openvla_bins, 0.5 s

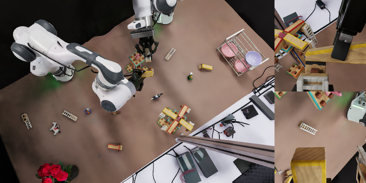R 36 -100 934, 46 -48 75, -14 -87 -47, 32. L 66 -194 918, 15 87 47, -97 3 26, 32. Camera 1329, 0 -23 -97

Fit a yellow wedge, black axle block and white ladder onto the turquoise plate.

129 128 128 128 128 128 0 131 141 135 128 128 128 0
